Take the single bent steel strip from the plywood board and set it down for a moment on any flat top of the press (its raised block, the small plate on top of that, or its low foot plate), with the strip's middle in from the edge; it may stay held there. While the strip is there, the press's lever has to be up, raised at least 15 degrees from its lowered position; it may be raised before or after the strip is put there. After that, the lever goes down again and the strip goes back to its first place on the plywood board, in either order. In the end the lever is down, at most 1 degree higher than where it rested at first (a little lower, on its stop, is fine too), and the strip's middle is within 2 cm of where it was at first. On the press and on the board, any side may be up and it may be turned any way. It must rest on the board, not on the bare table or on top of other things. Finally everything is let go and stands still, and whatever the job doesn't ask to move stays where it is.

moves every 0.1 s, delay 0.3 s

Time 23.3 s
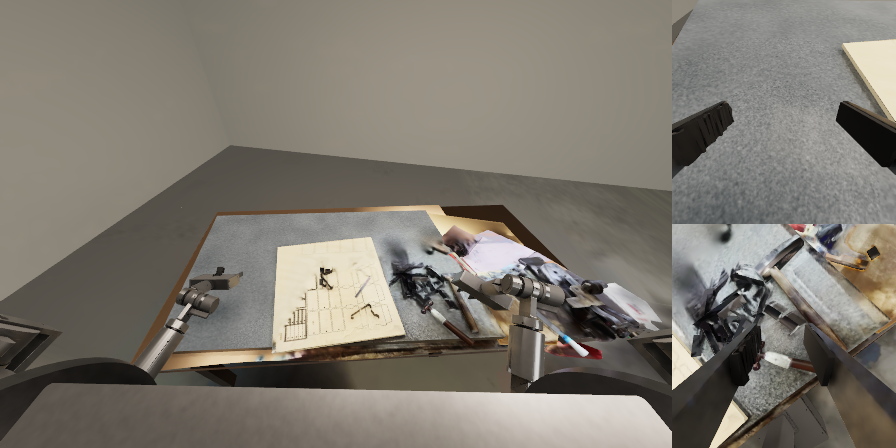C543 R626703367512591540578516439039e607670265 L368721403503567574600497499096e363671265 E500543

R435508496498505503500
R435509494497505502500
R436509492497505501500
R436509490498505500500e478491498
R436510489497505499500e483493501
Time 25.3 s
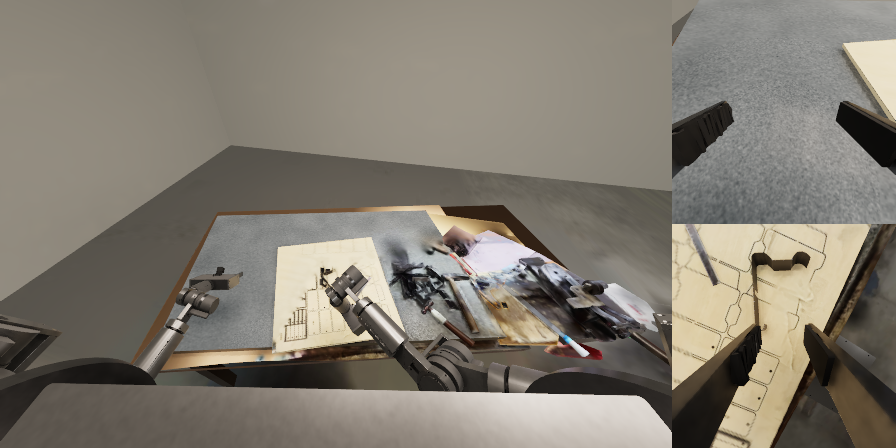C543 R517721349530594517551500414039e554643282 L368721403503567574600497499096e363671265 E500543

R511509524
R518513536500498500495
R523516543500497500495e519502537
R518519532500499500494e516500533
R512521520
R505521509500500500495
R502520503
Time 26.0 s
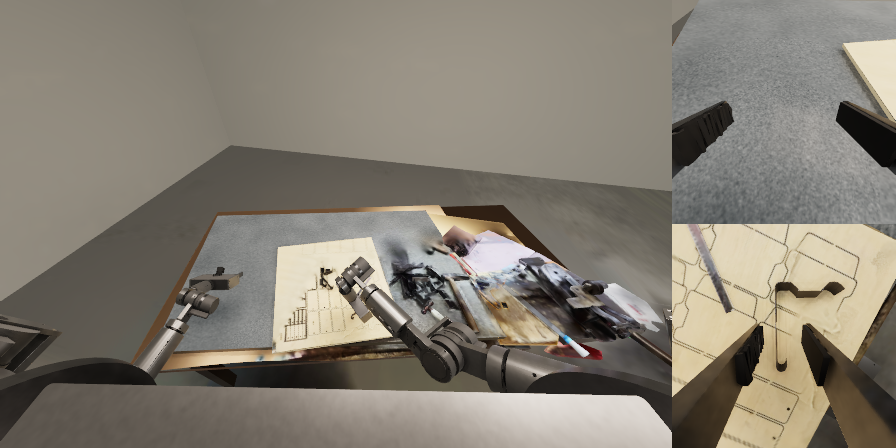C543 R524728364529594518553500415034e559644294 L368721403503567574600497499096e363671265 E500543

R500511501
hold
hold
hold
hold
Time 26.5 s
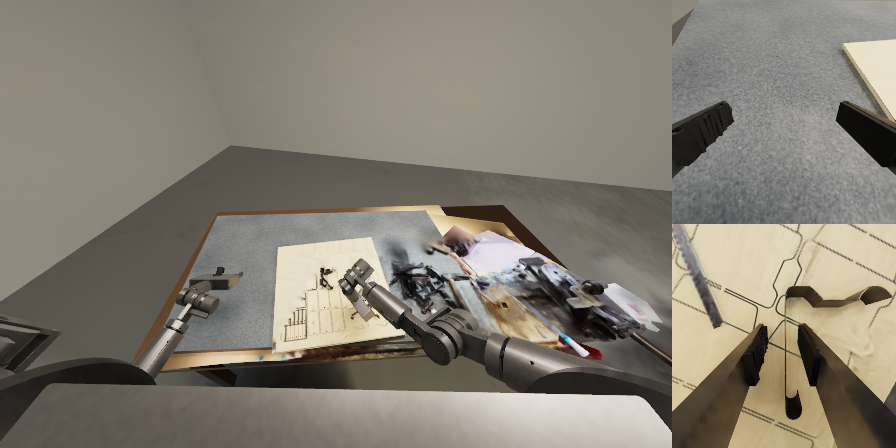C543 R527737367529594518553500415028e561642301 L368721403503567574600497499096e363671265 E500543

R500500500500500500472
R500500500500500500472
hold
hold
hold
hold
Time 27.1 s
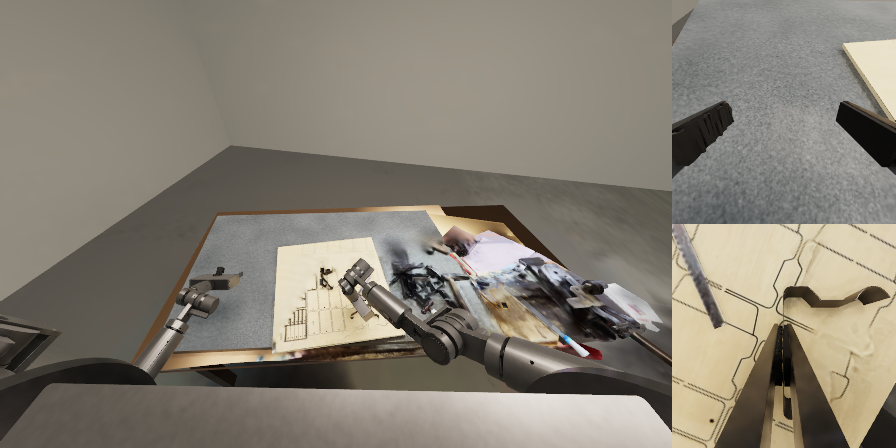C543 R526737367529594518553500415001e561642300 L368721403503567574600497499096e363671265 E500543

R500486500
R501473500
R507463500
R513455501
R513466501
R513479501e512510500
R508490501e510507504
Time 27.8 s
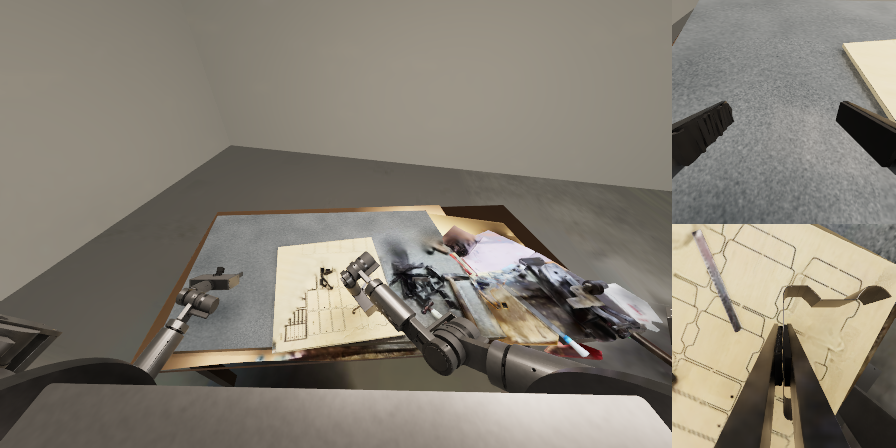C543 R529723368529594518553500415002e561645296 L368721403503567574600497499096e363671265 E500543

R503498502
hold
hold
R512496502
R524493505
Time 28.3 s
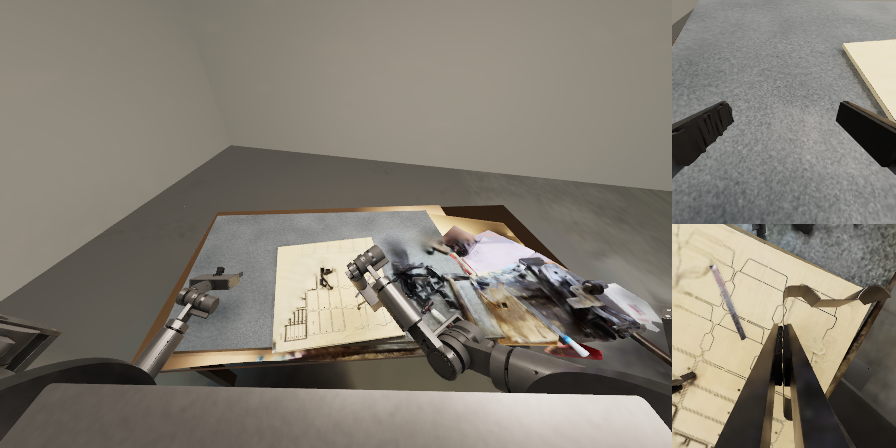C543 R533716368529594518553500415002e565649294 L368721403503567574600497499096e363671265 E500543

R541490508500499500499
R553487509500498500499
R560489509500498499499
R562490509500498499499e542520502
R563491507e544518501
R565492507501498500499
